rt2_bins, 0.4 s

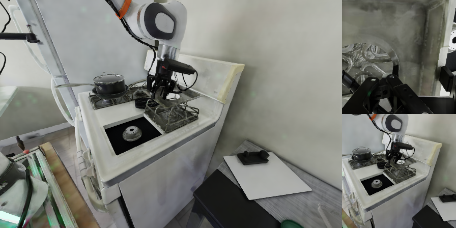R 515 -61 118, -23 6 -97, -93 27 24, 59. Camera 151 -411 353, 68 51 -53, 62 -78 5

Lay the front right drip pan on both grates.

0 128 128 117 128 128 127 201
